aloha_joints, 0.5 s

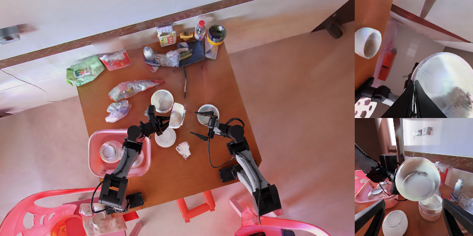R joints 5 64 28 36 -55 0, 294 -142 266, 49 87 -1, 87 -49 -1, 86. L joints -30 109 55 52 53 -112, 342 -45 208, 11 -99 -2, 40 3 92, 4. Camera 255 -58 1461, 7 -1 -100, -27 -96 -1
[-0.528, 1.910, 0.963, 0.911, 0.930, -1.951, 0.04, 0.092, 1.125, 0.485, 0.627, -0.957, 0.000, 0.88]

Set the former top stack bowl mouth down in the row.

[-0.530, 1.898, 0.953, 0.918, 0.930, -1.956, 0.00, 0.097, 1.141, 0.485, 0.645, -0.960, 0.014, 0.88]
